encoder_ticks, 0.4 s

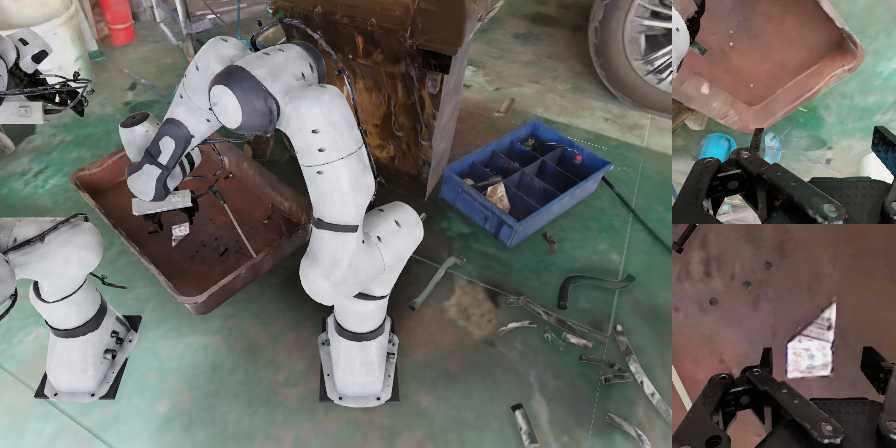R joints 41 27 16 -118 -13 143 48, 321 187 51, 0 -1 -100, -27 96 -1, 76. L joints 0 -62 11 -161 6 127 2, 351 367 385, 47 -1 -88, -3 100 -2, 88. Camera -535 -265 991, 68 1 -74, 1 -100 0
2510,2356,2233,701,1900,3675,2594,76,2051,1338,2172,222,2121,3488,2067,88

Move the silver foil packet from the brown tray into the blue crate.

2524,2410,2212,707,1878,3729,2612,73,2051,1338,2172,222,2121,3488,2067,88
